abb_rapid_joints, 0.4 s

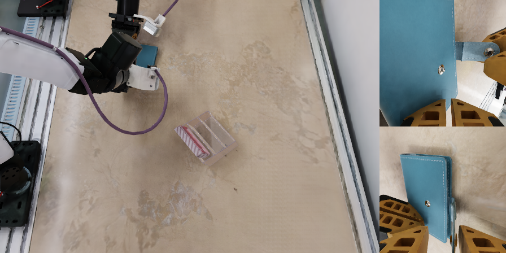R joints 40 98 41 5 -27 63, 238 -4 37, 13 69 -71, -18 -69 -70, 24. L joints -26 102 46 -20 46 -20, 222 61 31, -17 -72 -67, -16 -65 74, 0. Camera 382 -537 753, 2 44 -90, 100 -3 1
T_ROB_R: MoveAbsJ [40.4,98.0,40.8,4.6,-26.7,62.5], vmax, fine, tool0;
T_ROB_R: g_MoveTo 24.0;
T_ROB_L: MoveAbsJ [-26.2,101.6,45.6,-19.6,46.4,-20.1], vmax, fine, tool0;
T_ROB_L: g_MoveTo 0.0;

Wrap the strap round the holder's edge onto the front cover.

T_ROB_R: MoveAbsJ [43.2,98.3,47.2,-2.3,-21.7,64.2], vmax, fine, tool0;
T_ROB_R: g_MoveTo 24.1;
T_ROB_L: MoveAbsJ [-25.4,102.7,45.8,-20.1,44.8,-19.9], vmax, fine, tool0;
